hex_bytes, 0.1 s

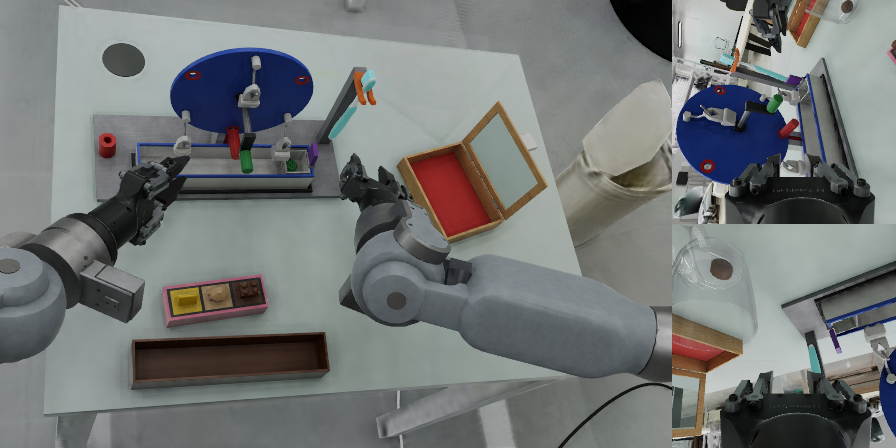R 293 772 491, 10 58 81, -97 -14 22, 41. L 45 764 433, 50 38 78, 1 90 -44, 30. Camera 880, 28 86 44, 95 -31 0

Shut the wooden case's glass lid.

72571E82C8C28A68E597F84E80B8BB8FA7FB8E2B84
